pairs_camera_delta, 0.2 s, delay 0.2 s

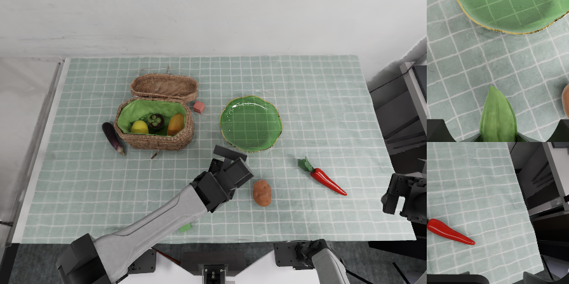R 496 164 521, 33 -16 93, 94 13 -31, 74. L 22 148 667, 15 -6 99, 94 33 -12, 41. Camera 755, 0 -33 -94

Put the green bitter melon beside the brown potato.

R: position x=+0 y=+0 z=+0 grip=+1 | L: position x=+37 y=+26 z=+17 rotation rx=+3.7 ry=-5.2 rz=-16.3 grip=-41
